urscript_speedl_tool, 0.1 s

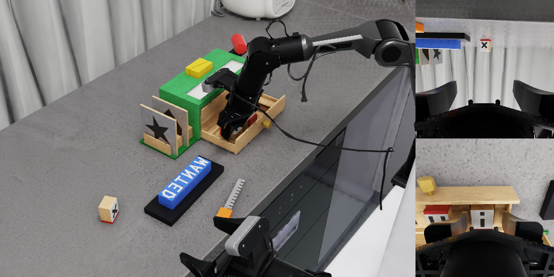R 61 765 982, -22 97 14, -59 -2 -81, 53. L -5 701 582, -78 14 61, -61 3 -79, 89. Camera 806, 0 63 78, 100 0 0

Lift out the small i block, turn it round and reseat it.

speedl(in_tool([0.004, 0.001, 0.003, 0.00, 0.00, 0.00]), a=5) # right
rq_move(101) # right
speedl(in_tool([0.000, 0.000, 0.000, 0.00, 0.00, 0.00]), a=5) # left
rq_move(0) # left
